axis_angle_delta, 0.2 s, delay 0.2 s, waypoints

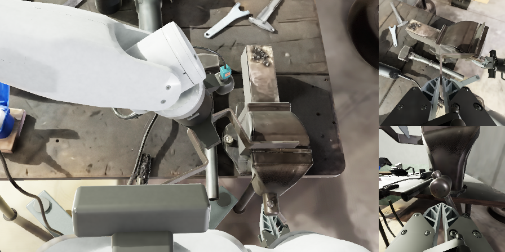R 160 -257 18, 97 17 -14, 17 -98 -1, 0. L 282 -110 186, 16 -37 -92, -91 -40 0, 5. Camera -8 7 847, 39 -13 -91, -5 -99 12

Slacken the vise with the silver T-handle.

right position: 0.0 -4.6 5.0; rotation: -0.23 -0.16 -0.96 1.2
left position: 0.1 0.0 0.0; rotation: -0.12 0.17 -0.98 0.4; gripper: 0.0
